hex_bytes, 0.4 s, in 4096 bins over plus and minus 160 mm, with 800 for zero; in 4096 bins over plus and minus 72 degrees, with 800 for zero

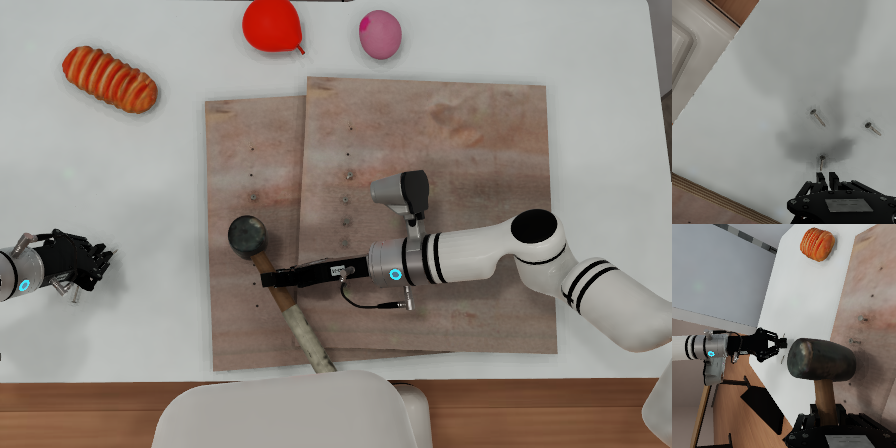R -52 802 110, -88 46 -6, 43 86 28, 24. L -291 847 147, 30 91 30, -71 0 71, 10. Camera 881, 3 98 22, 100 -3 0

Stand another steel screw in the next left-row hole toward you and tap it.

81A7907B782780380DFFF800800800800800800DB0
